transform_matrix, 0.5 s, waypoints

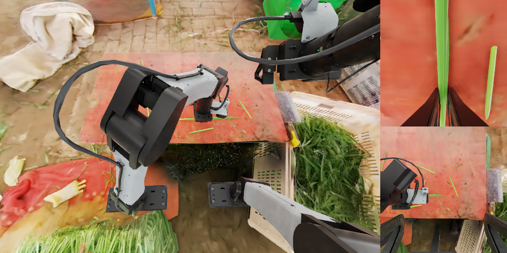R 279 -222 313, 48 0 -88, 3 -100 2, 98. L 307 -65 13, -1 1 -100, -100 -2 1, 13. Camera 52 1 562, 37 -3 -93, -4 -100 2
right matrix: 0.879 0.030 0.476 0.279 0.035 -0.999 -0.002 -0.222 0.475 0.018 -0.880 0.313; gripper: 0.098
left matrix: 0.023 -1.000 -0.007 0.307 -1.000 -0.023 0.006 -0.065 -0.006 0.007 -1.000 0.013; gripper: 0.013

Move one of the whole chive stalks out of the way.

right matrix: 0.879 0.030 0.476 0.280 0.035 -0.999 -0.002 -0.222 0.476 0.018 -0.879 0.313
left matrix: 0.023 -1.000 -0.007 0.306 -1.000 -0.023 0.007 -0.064 -0.007 0.007 -1.000 0.013; gripper: 0.017
